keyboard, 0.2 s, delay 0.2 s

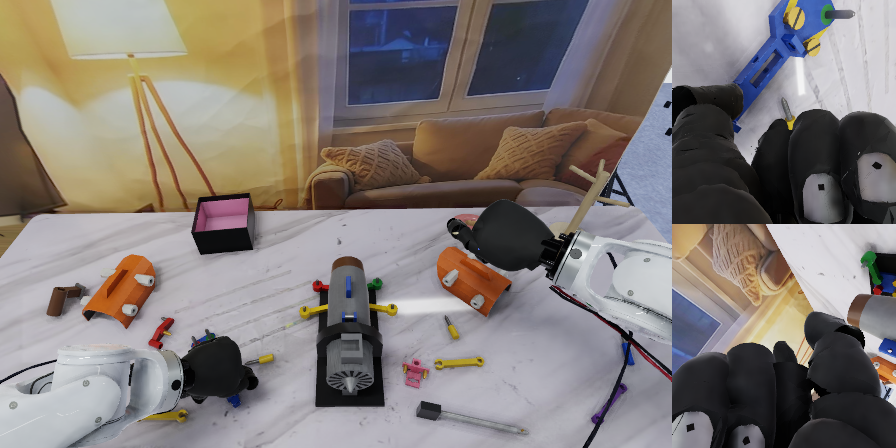R 208 465 437, -22 81 54, 48 58 -66, 23, tips -54 -114 190, -44 -146 199, -50 -116 104, -25 -109 113, -14 -106 108. L -204 650 294, -15 97 21, 81 0 59, 33, tips -23 117 209, -10 148 210, -23 116 122, -2 109 119, 11 106 111. Camera 703, -1 70 71, 100 2 0

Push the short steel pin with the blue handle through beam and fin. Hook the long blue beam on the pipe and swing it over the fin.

R> d26 s4 e6 j2 z3 L> z3
